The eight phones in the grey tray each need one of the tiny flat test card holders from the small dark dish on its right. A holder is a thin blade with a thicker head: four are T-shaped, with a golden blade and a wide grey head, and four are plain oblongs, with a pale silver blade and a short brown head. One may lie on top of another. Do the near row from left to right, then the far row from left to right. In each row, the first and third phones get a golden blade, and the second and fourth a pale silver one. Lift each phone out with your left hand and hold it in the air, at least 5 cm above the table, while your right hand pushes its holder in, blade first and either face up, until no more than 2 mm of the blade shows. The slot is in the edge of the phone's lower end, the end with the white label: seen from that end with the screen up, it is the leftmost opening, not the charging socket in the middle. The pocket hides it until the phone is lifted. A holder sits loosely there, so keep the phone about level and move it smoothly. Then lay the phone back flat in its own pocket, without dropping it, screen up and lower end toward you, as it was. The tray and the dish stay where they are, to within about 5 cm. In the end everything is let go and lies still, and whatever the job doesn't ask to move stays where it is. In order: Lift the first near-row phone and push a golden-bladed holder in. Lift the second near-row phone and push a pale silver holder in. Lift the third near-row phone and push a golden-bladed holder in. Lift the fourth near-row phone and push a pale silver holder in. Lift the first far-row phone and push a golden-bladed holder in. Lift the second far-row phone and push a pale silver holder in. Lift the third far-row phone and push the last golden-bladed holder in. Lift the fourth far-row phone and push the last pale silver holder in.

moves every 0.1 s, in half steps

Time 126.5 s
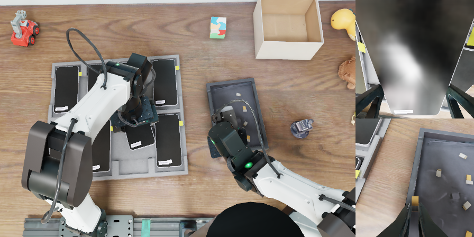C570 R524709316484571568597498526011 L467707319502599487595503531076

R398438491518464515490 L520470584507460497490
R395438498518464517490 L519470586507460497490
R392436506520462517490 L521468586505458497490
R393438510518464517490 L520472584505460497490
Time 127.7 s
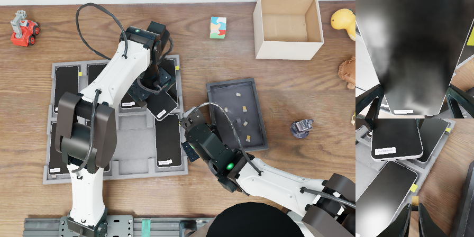C570 R503704315462566565585499552011 L479704338505599489575503566076

R455460519508492513490 L524480502505488497490
R455462519508492511490 L524480502505490497490
R455460519508492511490 L522480503505490497490
R457460518508492513490 L515480506505494497490
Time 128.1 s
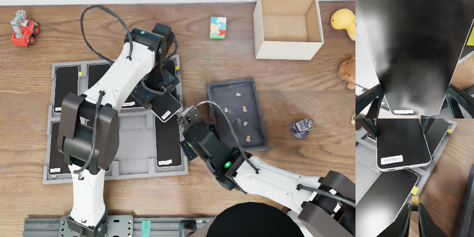C570 R501704316462566565585498552011 L481704337505599489572504569076

R461460516508492513490 L511480508507496497490
R461462514508492511490 L509480509507496497490
R463462515508492511490 L507480509507498497490
R463462515508492511490 L507480509505498497490
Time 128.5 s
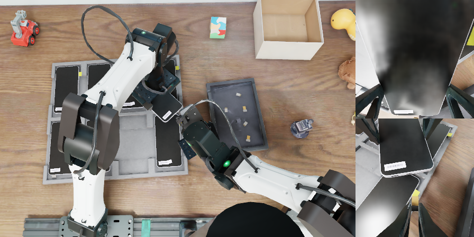C570 R500703317460564565585499553011 L482704337506599489571504571076

R470468510507494509490 L507480509505500497490
R481482503503496507490 L507480509507500497490
R492492501 L505484505
R496496501 L504486503
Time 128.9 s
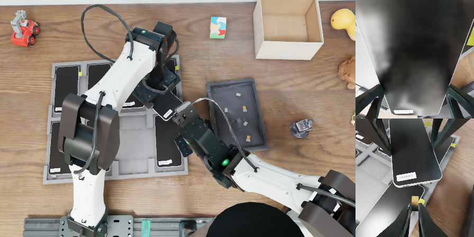C570 R497700318456562566584501555011 L482703338506599490571502571076

L502488502
L502488502
L500490500
L500490502
L500490502
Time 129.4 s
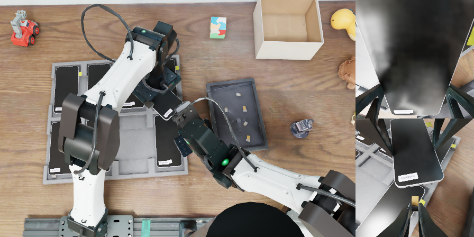C570 R497699318456561566584501555011 L483703338507599491571502571076

L500490500
L500492500
L500494500
hold
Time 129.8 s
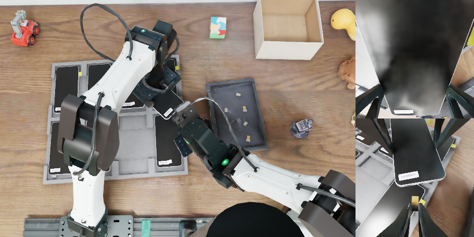C570 R497699318456561566584501555011 L483702339507599492571501571076

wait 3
L507500497
L511500494500502500490
L516498490
L518500491500504500490
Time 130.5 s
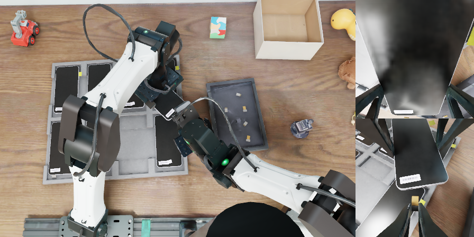C570 R497699318456561566584501555011 L484702338507599492572501570076

L513500492
L511502494
L509502493498502500490
L509504493
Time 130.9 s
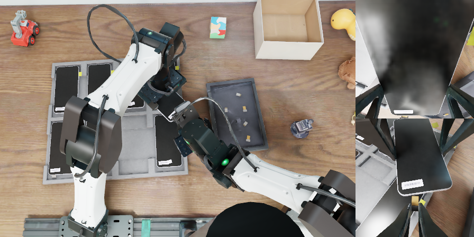C570 R497699318456561566584501555011 L487701337507599492573501569076

L509504495500504500490
L507504497
L505504497
L505504497
L504504499
L505504497
L505504497
L505504497
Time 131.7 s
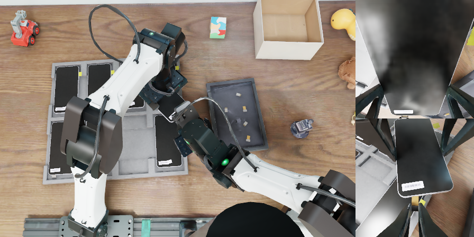C570 R496700318456561566584501555011 L487701336506599492573501568076

L503504496
L503504494
L503504496
L503504494
L503504494
L501504496
L501504496496494499490
L496504497496486501490
L496504501496478501490
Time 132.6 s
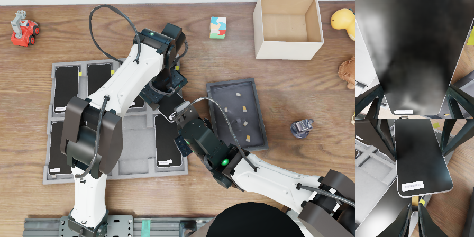C570 R497700318456561566584501555011 L487701336506600492573501569076

L493504503496470501490
L493504503496466501490
L491504505496464501490
L495504503496474499490
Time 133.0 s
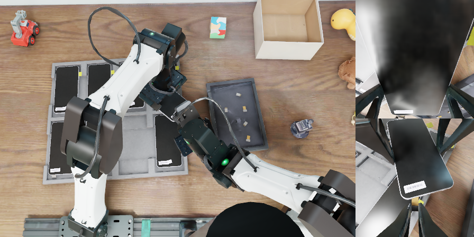C570 R497699319457561567584500554011 L487701336506600492565502576076

L498506502496482499490
R497502495 L500506500498494500490
R495502495 L504504499498504498490
R497502495 L502504498
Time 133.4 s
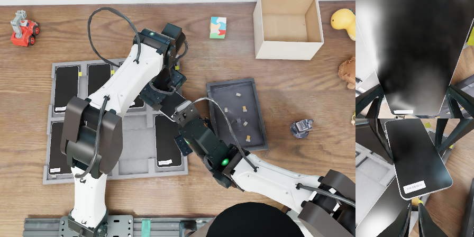C570 R497699319458561567584500554011 L487701336506600492564502577076

R497502495 L502506498
R497502495 L502504498
R499502496 L500504498
L500504498
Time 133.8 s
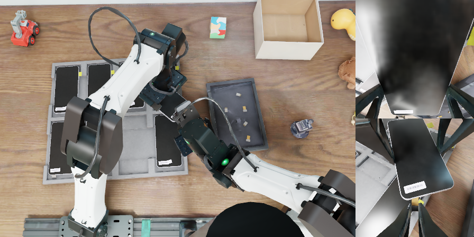C570 R497699319457561566584501554011 L487701336506600492566502575076

L502504498
L500504498
L502504498
L502504498
L500504498
L502504498
L502504498
L500504498
R500500500498488500490
R500500502498478502490
R499498504498472500490 L502500500
